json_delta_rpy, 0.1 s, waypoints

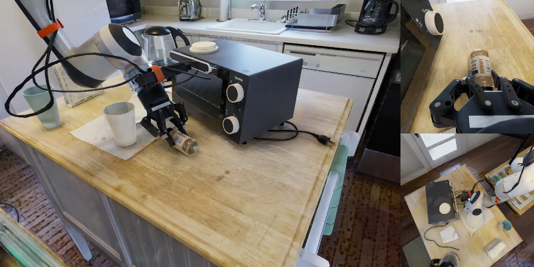R 450 -197 27, -18 -68 -71, -97 25 1, 44. Camera 14 -558 405, 70 46 -54, 53 -85 -4

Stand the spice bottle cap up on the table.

{"arm": {"position": {"x": 0.8, "y": -0.9, "z": 24.2}, "rotation": {"roll": 14.4, "pitch": -4.0, "yaw": -0.5}, "grip": 0.26}}
